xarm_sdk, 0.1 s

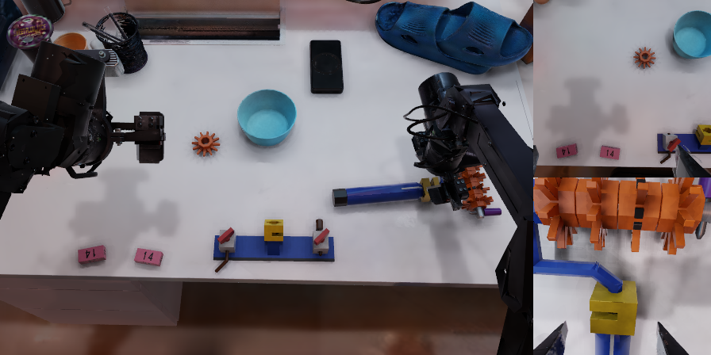R 424 -264 60, 5 -14 -99, -98 -20 -2, 58. L 344 231 307, 55 2 -84, 6 -100 1, 87. Camera 17 -3 843, 46 5 -89, 5 -100 -3
right.set_servo_cartesian([424.5, -263.8, 59.7, -178.6, -8.3, -78.8])
right.set_gripper_position(565)
left.set_servo_cartesian([343.6, 231.1, 307.5, 179.0, -33.2, 3.7])
left.set_gripper_position(842)

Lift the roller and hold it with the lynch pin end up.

right.set_servo_cartesian([424.2, -268.5, 50.5, -180.0, -7.6, -81.1])
right.set_gripper_position(557)
left.set_servo_cartesian([343.7, 231.1, 307.3, 179.1, -33.1, 3.7])
